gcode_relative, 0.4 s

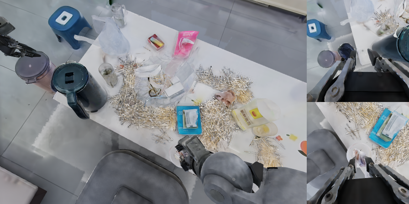R 252 -86 117, 6 13 -99, 90 -44 0, 27. L 328 609 250, 41 -12 -91, -27 -96 0, 33. Camera 213 32 753, 27 14 -95, 45 -89 0

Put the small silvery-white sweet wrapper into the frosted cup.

T1 G91 G1 X-1.2 Y0.7 Z-58.4 A-0.1 B0.0 C0.0 S23.3
T2 G91 G1 X0.0 Y0.0 Z0.0 A0.0 B0.0 C0.0 S32.3
